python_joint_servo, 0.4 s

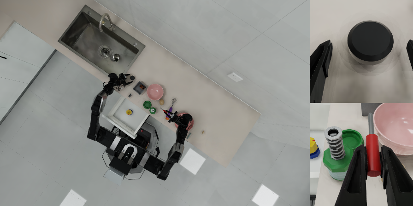R joints 12 136 -110 19 67 -43, 473 -100 188, 12 96 -26, 99 -13 0, 11. L joints 6 145 -93 -17 -38 25, 589 318 39, 71 -53 -46, -60 -80 0, 64. Camera 422 -28 1478, 5 3 -100, 49 -87 0
right.servo_j([0.206, 2.382, -1.919, 0.333, 1.175, -0.749])
right.gripper.move(0.011)
left.servo_j([0.104, 2.531, -1.628, -0.295, -0.672, 0.435])
left.gripper.move(0.064)

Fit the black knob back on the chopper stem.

right.gripper.move(0.000)
left.servo_j([0.081, 2.598, -1.675, -0.327, -0.659, 0.418])
